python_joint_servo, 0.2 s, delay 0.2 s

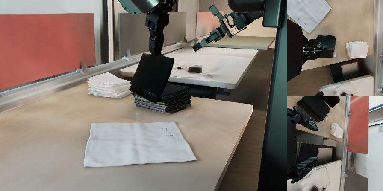R joints 63 -24 -28 -131 -31 16 10, 265 -384 213, 81 10 -58, 12 -99 0, 105. L joints -44 32 -68 -116 130 28 81, 316 -34 242, 16 -28 -95, -20 -95 24, 9. Camera -179 1084 406, 42 -86 -27, -90 -44 1
right.servo_j([1.092, -0.411, -0.481, -2.292, -0.533, 0.272, 0.177])
right.gripper.move(0.105)
left.servo_j([-0.775, 0.558, -1.191, -2.032, 2.273, 0.492, 1.407])
left.gripper.move(0.009)

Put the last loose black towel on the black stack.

left.servo_j([-0.773, 0.358, -1.357, -1.832, 2.119, 0.391, 1.306])
left.gripper.move(0.000)
